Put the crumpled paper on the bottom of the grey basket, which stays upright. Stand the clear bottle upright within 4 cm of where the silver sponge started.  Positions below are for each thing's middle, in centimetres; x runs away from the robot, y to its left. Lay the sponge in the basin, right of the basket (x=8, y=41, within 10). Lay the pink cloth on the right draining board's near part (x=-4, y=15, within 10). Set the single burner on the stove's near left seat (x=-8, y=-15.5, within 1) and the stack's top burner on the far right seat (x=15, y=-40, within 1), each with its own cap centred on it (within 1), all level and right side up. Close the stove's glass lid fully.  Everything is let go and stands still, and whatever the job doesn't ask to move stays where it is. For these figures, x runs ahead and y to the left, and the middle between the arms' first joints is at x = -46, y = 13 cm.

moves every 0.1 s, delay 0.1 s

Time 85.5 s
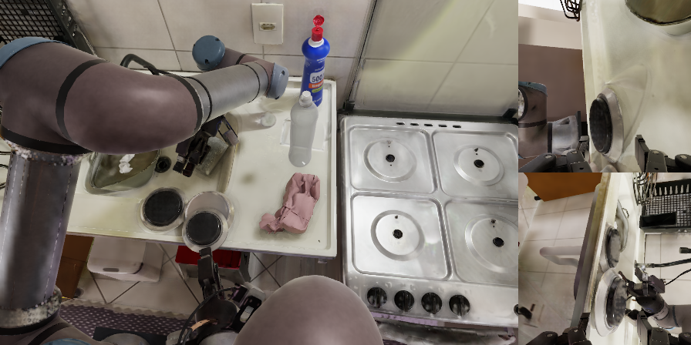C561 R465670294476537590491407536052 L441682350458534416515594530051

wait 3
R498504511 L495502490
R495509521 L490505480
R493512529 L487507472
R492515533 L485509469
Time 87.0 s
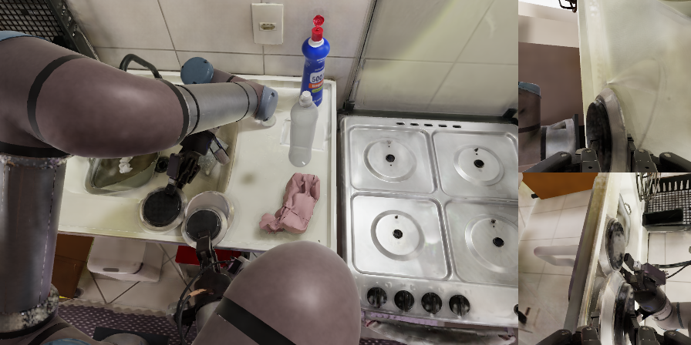C561 R462675306475537590491407536032 L435686338458534416516594531030

R500502501500500499468 L500500498500500501471
R500502500500500499468 L500500498499500501471
R500502500
R501502500
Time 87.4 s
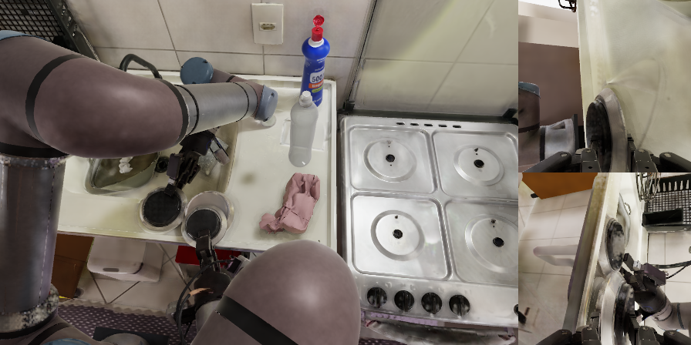C561 R462676307475537590490407535032 L435686338458534416515594531030

R501502500
R501502500
R501502500
R501502500
R501495500 L499493498
R500488501 L499486497
R500481502 L499479497
R500476502 L498473496
R499473503499500500470 L499471496500500500472
R500471503499500500471 L499469496500500500473
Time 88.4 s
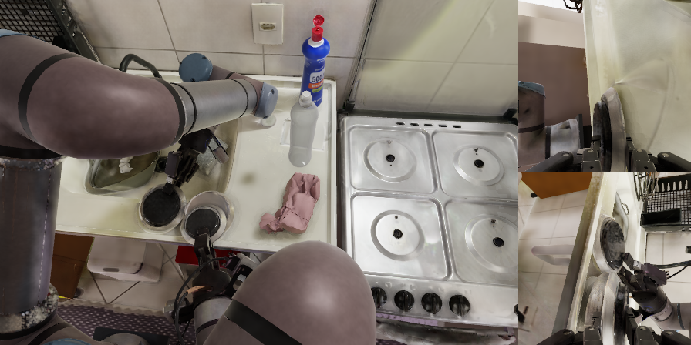C561 R462671307476537590490407536027 L434681337458534416515594530025

R500466501500500500473 L505465498500500500475
R501461500500500501475 L511461499500500500477
R501468499500500501477 L511469500500500500478
R501476499500500501477 L509477501500500500478
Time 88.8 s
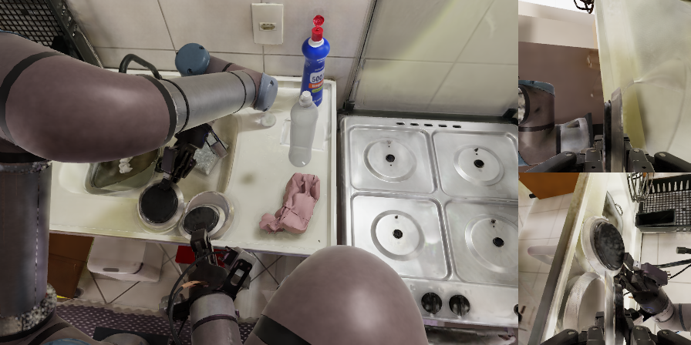C561 R461663308475538589490407536022 L435673336458534416515594530022

R501486499500500500478 L506486501500500500478
R500492499 L503492501
R500496500 L502496500
R500497500 L501498500
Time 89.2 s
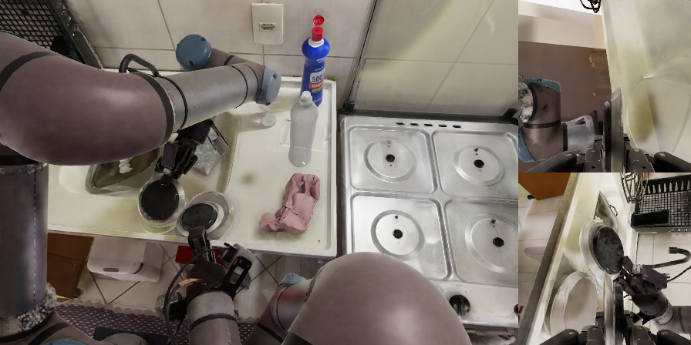C561 R462660307475538589490407536022 L437670336458533416515594530022

hold
hold
hold
hold
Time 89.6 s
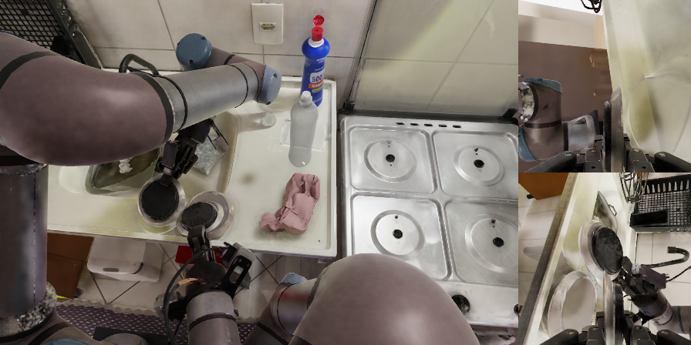C561 R462659307475538589490407536022 L437670336458534416515594530022

hold
R525495504497500500490
R551488508495500499490
R575483514493501498490
R591481518492501498490
R600486522492501498490 L507478486509496496490
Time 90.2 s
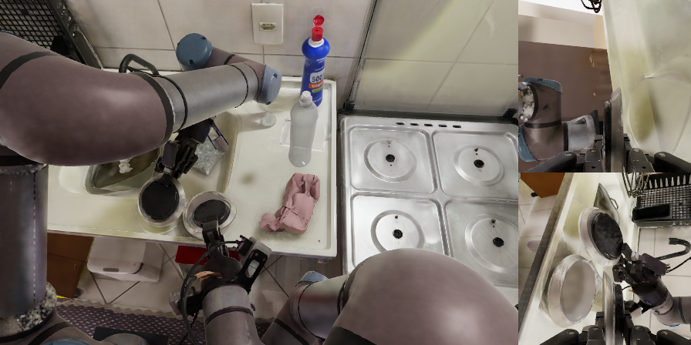C561 R474657310476542588489409540022 L437670336458534416515594530022

R604492525493502499490 L514456472518493492490
R605498528494502499490 L533445458523489491490
R605502529496502499490 L550442449525486490490
R605504530496503500490 L569453446522485492490
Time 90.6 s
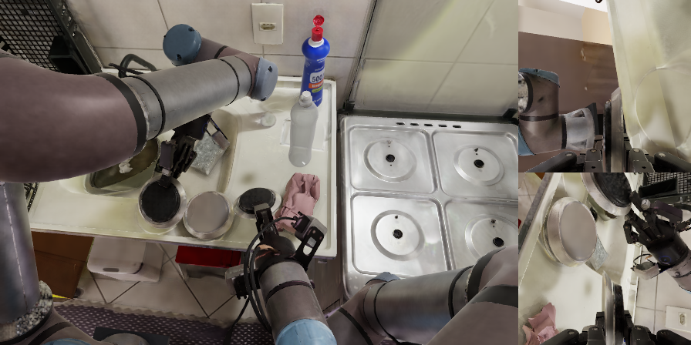C561 R499655316478547585488412546022 L442660330465548419518588544022

R605504531497503500490 L583465445518484494490
R605505531497503500490 L593475446515484495490
R605505531497503500490 L598481447512484497490
R605505532497503499490 L601485448511484497490
